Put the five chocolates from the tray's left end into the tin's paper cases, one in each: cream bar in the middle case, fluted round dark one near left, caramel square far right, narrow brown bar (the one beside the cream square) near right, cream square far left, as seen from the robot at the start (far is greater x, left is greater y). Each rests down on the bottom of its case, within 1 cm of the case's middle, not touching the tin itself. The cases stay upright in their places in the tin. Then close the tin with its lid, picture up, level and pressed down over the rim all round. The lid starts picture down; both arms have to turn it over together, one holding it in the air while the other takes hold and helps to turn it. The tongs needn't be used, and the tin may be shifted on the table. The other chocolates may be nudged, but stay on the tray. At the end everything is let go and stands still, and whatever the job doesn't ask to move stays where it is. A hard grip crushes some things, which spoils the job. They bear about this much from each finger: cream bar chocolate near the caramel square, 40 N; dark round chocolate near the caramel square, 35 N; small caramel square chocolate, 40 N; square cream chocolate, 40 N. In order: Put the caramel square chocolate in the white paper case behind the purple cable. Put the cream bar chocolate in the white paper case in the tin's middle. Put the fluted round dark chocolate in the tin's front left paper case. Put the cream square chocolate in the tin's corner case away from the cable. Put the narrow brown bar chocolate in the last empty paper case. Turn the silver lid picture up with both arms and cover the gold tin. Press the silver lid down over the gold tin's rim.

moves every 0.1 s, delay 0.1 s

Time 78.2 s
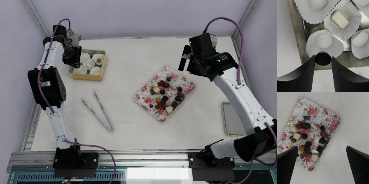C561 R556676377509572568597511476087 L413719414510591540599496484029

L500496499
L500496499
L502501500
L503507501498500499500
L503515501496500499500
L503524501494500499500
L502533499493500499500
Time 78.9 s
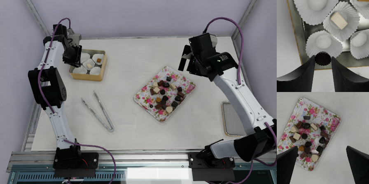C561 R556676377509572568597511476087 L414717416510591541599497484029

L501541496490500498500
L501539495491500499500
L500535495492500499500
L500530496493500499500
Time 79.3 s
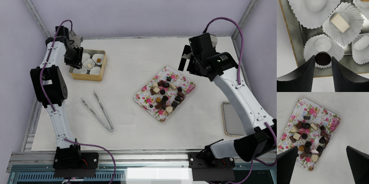C561 R556676377509572568597511476087 L414724415510592537599495484029

L500529497493500499500
L500530497493500499500
L500530497493500499500
L500528496494500499500
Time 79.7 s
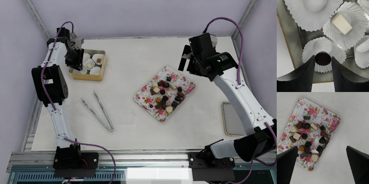C561 R556676377509572568597511476087 L414727415511593534599494484029

L500525496494500499500
L500521497495500499500
L500520497495500499500
L500519497496500499500
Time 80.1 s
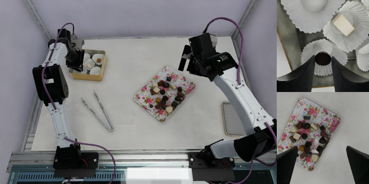C561 R556676377509572568597511476087 L414729415511594533599494484029

L500518497496500499500
L500518496496500499500
L500518496496500499500
L500518496496500499500
L500518496496500499500
L500518496496500499500
L500517496496500499500
L500514497497500499500
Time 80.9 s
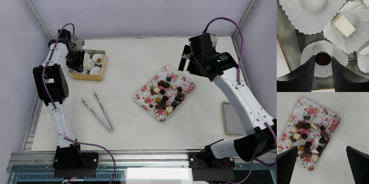C561 R556676377509572568597511476087 L414732415511595531599493485029

L500508498
L500503499
L500502499
L500502499
L500502499
L500502499
L501503499
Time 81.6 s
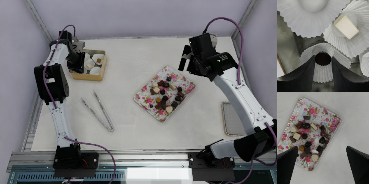C561 R556676377509572568597511476087 L414733415511595530599493485029

L501503498
L501503498
L501502498
L501502498
L501502498
L501502498
L501502497
L501502498499500500514
L501502498499500500507
hold
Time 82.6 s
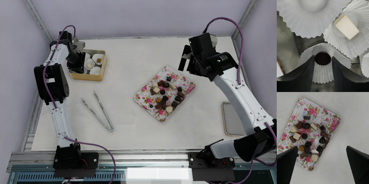C561 R556676377509572568597511476087 L414733415511595530599493485039

hold
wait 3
L500493499501500500500
L500486499503500500500
L500476499505500500500
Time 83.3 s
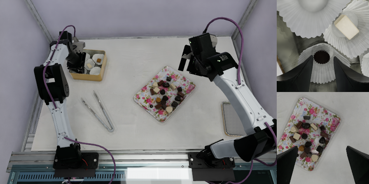C561 R556676377509572568597511476087 L414733414511595530599493485036

L500465500507500501500
L506445501512501501500
L511427500516501501500
L536429493515504499500
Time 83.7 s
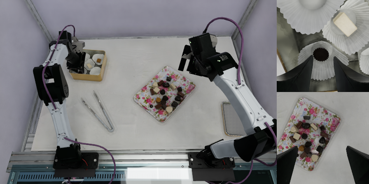C561 R556676377509572568597511476087 L414728413511594533599494484036

L559438487513507498500
L578459482510509497500
L585477479508510497500
L581485480508508498500
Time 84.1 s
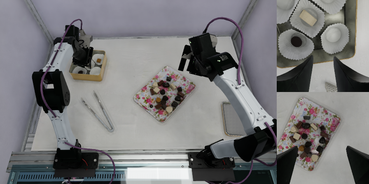C561 R556676377509572568597511476087 L436716408517591539596493473036

L576485483510507499500
L574480487512505500500
L574477489514505499500
L575477489514505499500
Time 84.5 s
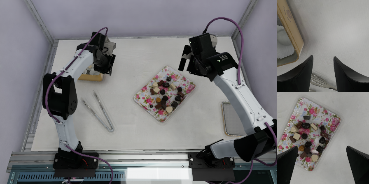C561 R556676377509572568597511476087 L463717399522590538592494462036

L574479488513504498500
L574480488513504498500
L574481488512504498500
L575482489512504498500
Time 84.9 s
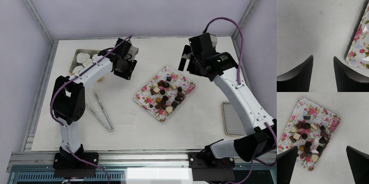C561 R556676377509572568597511476087 L488716391526587541588496452036

L577483492512504498500
L572493497509505498500
L564503498506506499500
L549514500503507500500
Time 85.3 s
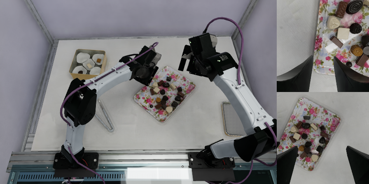C561 R556676377509572568597511476087 L514717384532585542581498441036

L540519501501508500500
L524510505502505499500
L515498508503503498500
L510487510504501497500
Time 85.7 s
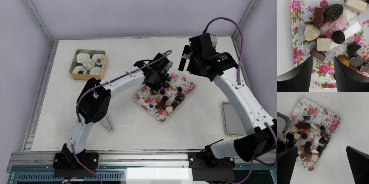C561 R556676377509572568597511476087 L519726383530588538579499439036

L510482510505501496500
L509484509505501496500
L506488507504501497500
L506489507504501498500
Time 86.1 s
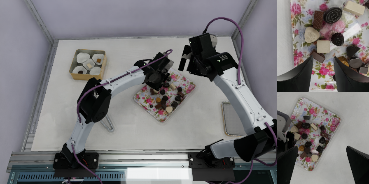C561 R556676377509572568597511476087 L520724384532586539579499439036

L506489507504501498500
L506489507504501498500
L506489507504501497500
L506489507504501498500
L506489507504501498500
L506489507504501498500
L505490506503501498500
L505490506503501498500
L504492505503501498500
L503494504503501499500
L503494504
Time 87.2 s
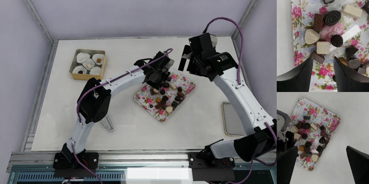C561 R556676377509572568597511476087 L521723384533586540579499439036

L503495504
L503495504
L503494504
L503495504
L503495504
L503494504
L503495503
L502501503501503500500
L501508502500504501500
L501516502499504502500
L501521502498503503500
L501520502498503502500
L502517502499502502500
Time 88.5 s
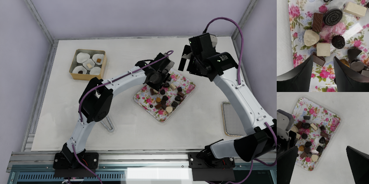C561 R556676377509572568597511476087 L520729384530588537578500437036

L503511503499502501500
L503508503
L503505503
L502507502
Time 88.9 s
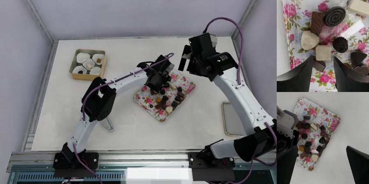C561 R556676377509572568597511476087 L521731384529588537578500437036

L501510501499502501500
L501513501
L500514500498502502500
L499514499498501502500
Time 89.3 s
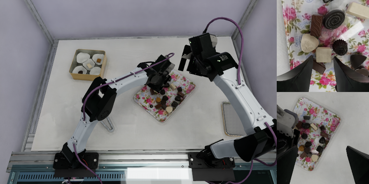C561 R556676377509572568597511476087 L522731385530588538578500437036

L497512498497501503500
L498505498
hold
hold
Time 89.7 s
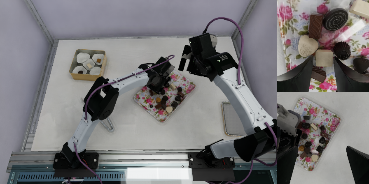C561 R556676377509572568597511476087 L521735385529589536578501437036

hold
hold
hold
hold
hold
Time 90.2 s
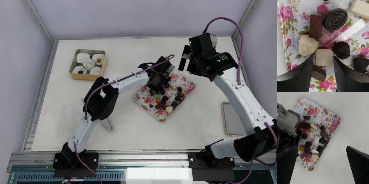C561 R556676377509572568597511476087 L521734385529589535577501436036

hold
hold
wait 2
L500501501500500500494
L500501501500500500494
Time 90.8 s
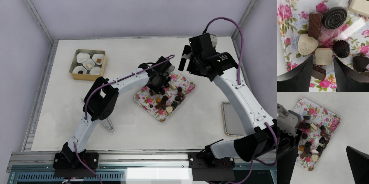C561 R556676377509572568597511476087 L521734384528589535577500436034

L500501500500500500489
L500501500500500500489
L500500500500500500489
L500500500500500500489
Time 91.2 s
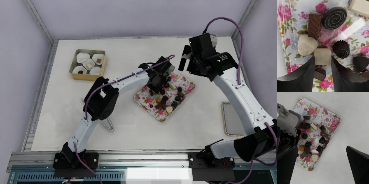C561 R556676377509572568597511476087 L521735385528589535577500436027

L500500500500500500494
L500500500500500500494
L500492500501500498494
L501483500503500497504
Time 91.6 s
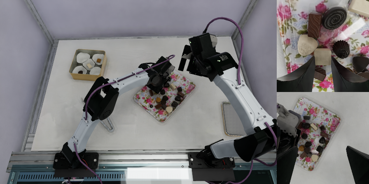C561 R556676377509572568597511476087 L521735384529589535577500436027

L496465503505498495500
L491447505508496492500
L471436516511488491500
L452431525512480491500
L435441537511474493500
L426457544510470494500
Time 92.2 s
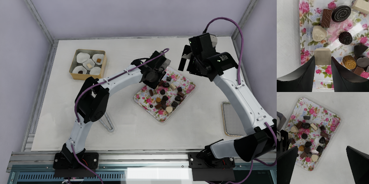C561 R556676377509572568597511476087 L512719389530585544583499444027

L423476542506470497500
L422487538504471498500
L425487537503472498500
L424485535504473498500
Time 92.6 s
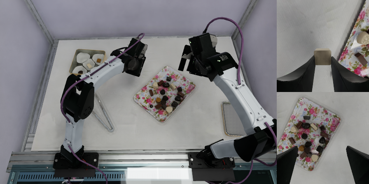C561 R556676377509572568597511476087 L488716402518584551595499468027

L424481535504473498500
L424480534504473499500
L424479535504473499500
L426478537504473499500
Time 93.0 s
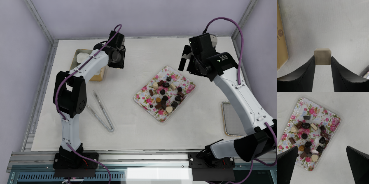C561 R556676377509572568597511476087 L465714413506583555600498493027

L426485538502473499500
L424496535499473500500
L423503532497473501500
L423503529497473501500
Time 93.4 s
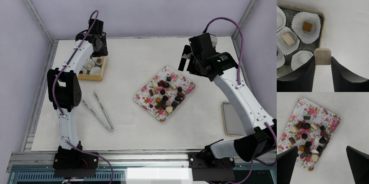C561 R556676377509572568597511476087 L442709427494582557598496517027

L431507525497477501500
L439512521497481500500
L450522514495486500500
L459530511495491500500
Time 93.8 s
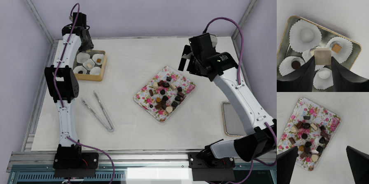C561 R556676377509572568597511476087 L422712437484583554594496535027

L475523504496494500500
L487513500497496500500
L496499499
L498492502
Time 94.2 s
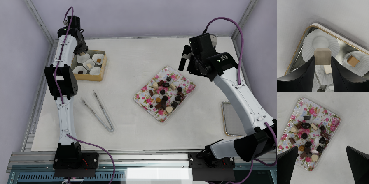C561 R556676377509572568597511476087 L415719437481585549592498540027

L498494501
L498496500
L498498500
L499498500
